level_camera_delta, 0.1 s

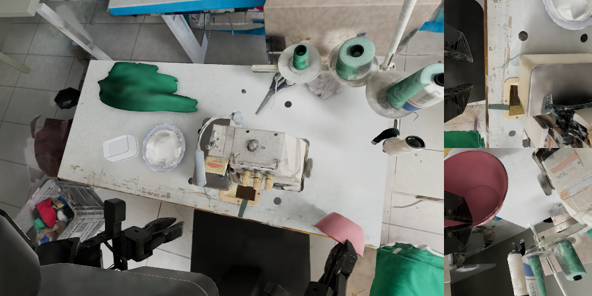R 123 710 -96, 46 35 81, 45 -88 12, 2. L -327 715 -56, 39 87 30, 92 -34 -21, 31. Camera 858, -26 94 21, 97 26 0

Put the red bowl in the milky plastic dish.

R488498493491508516498 L500500500500500500501
